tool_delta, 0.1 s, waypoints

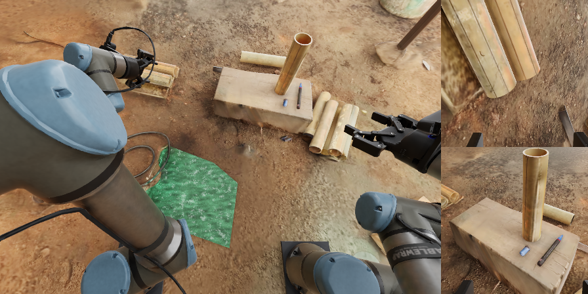R 364 443 276, -37 48 79, 91 0 42, 88. L -278 611 612, 32 73 60, 52 -66 54, 75. Camera 818, 0 91 41, 100 0 0

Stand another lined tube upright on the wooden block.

R500499500 L577454534511492468496
